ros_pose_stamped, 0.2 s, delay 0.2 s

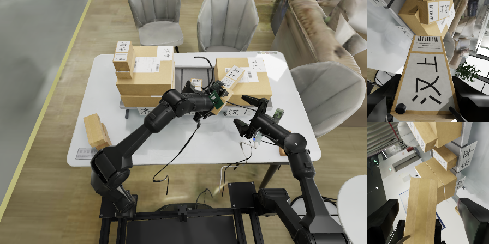R 272 -166 326, 78 56 -28, -45 21 -87, 83. L 278 -81 366, 41 -69 -60, 41 -45 79, 62. Camera -136 49 954, 50 0 -87, -1 -100 -1
right_pose: {position: {x: 0.2716, y: -0.1662, z: 0.3264}, orientation: {x: -0.612, y: 0.514, z: -0.152, w: 0.582}}
right_gripper: {position: 0.0827}
left_pose: {position: {x: 0.2784, y: -0.0807, z: 0.3664}, orientation: {x: 0.847, y: 0.287, z: 0.092, w: 0.438}}
left_gripper: {position: 0.0618}

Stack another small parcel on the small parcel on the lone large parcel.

right_pose: {position: {x: 0.2845, y: -0.2073, z: 0.2800}, orientation: {x: -0.720, y: 0.478, z: -0.206, w: 0.460}}
right_gripper: {position: 0.0836}
left_pose: {position: {x: 0.3245, y: -0.0850, z: 0.3784}, orientation: {x: 0.858, y: 0.180, z: 0.230, w: 0.422}}
left_gripper: {position: 0.0510}
